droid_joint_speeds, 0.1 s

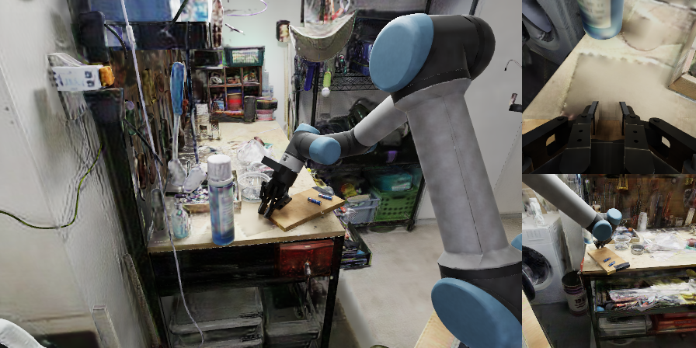R joints -203 -56 101 -125 -55 -106, 644 31 30, 10 58 -80, 98 -17 0, 24. Camera 72 615 560, 64 -63 -44, -71 -71 -1

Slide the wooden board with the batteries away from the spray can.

[-0.09, -0.04, 0.05, 0.06, -0.02, -0.11, 0.72]
